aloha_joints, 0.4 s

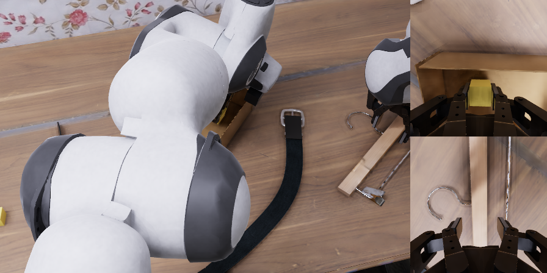R joints -22 23 7 -124 -5 147 -1, 543 -399 60, -1 0 -100, -83 -56 1, 51. L joints -23 56 -7 -70 19 127 50, 690 -81 37, 12 12 -99, -73 68 0, 27. Camera 20 115 871, 58 -14 -80, -24 -97 0
[-0.406, 0.973, -0.119, -1.228, 0.336, 2.221, 0.869, 0.32, -0.390, 0.408, 0.118, -2.167, -0.086, 2.565, -0.018, 0.61]

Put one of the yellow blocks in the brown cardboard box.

[-0.406, 0.969, -0.119, -1.237, 0.336, 2.221, 0.867, 0.01, -0.390, 0.408, 0.118, -2.167, -0.086, 2.565, -0.018, 0.60]
